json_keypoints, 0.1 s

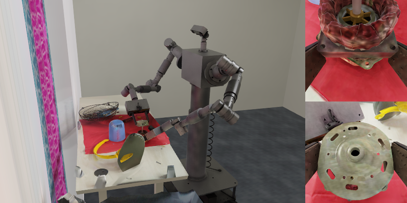R 440 108 139, 0 83 -56, 100 -1 -1, 77. L 421 151 38, 39 -67 -64, -87 -50 -1, 71. Camera 940 1674 876, -32 -88 -34, -94 34 0
{"right": {"points": [440.0, 7.9, 205.8, 392.1, 108.0, 139.3, 488.7, 107.2, 138.7]}, "left": {"points": [374.6, 230.5, 114.2, 381.7, 127.8, 37.5, 460.8, 173.5, 38.0]}}

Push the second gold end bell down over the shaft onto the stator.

{"right": {"points": [440.9, 10.9, 201.0, 413.3, 110.7, 134.1, 469.1, 110.4, 134.0]}, "left": {"points": [371.0, 230.6, 112.6, 396.2, 138.3, 35.8, 440.3, 164.0, 36.3]}}
